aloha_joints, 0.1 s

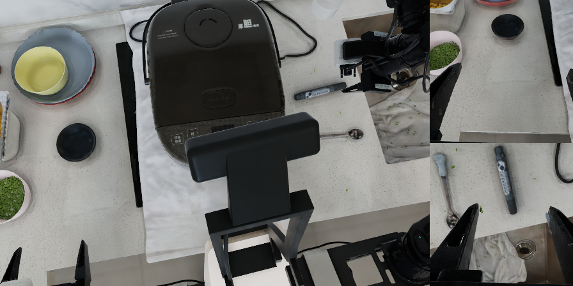R joints -3 90 -67 33 17 -76, 343 -290 163, 24 27 -93, 95 -24 18, 64. L joints 0 0 0 3 -2 3, 135 322 186, 92 -6 -39, -8 -100 -2, 101. Camera 109 42 789, 24 -6 -97, -23 -97 0
[-0.003, 0.006, 0.004, 0.050, -0.040, 0.053, 1.00, -0.044, 1.567, -1.171, 0.570, 0.297, -1.334, 0.64]

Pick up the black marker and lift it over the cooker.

[-0.003, 0.006, 0.004, 0.050, -0.040, 0.053, 1.00, -0.055, 1.716, -1.264, 0.619, 0.324, -1.424, 0.63]
